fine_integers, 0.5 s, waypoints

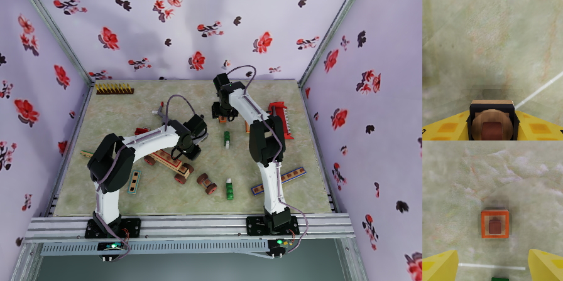R 477 -132 68, 25 4 -97, 10 -99 -1, 57. L 304 17 35, 17 -11 -98, -65 -76 -3, 31. Camera -121 -44 912, 48 -3 -88, -2 -100 2
47719,-13184,6774,-30855,-1511,-3981,5694,30389,1659,3454,28913,-10664,3072,3058

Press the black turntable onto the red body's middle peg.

47724,-13159,6779,-30852,-1522,-3993,5706,29548,5320,10324,25589,-16803,2113,0
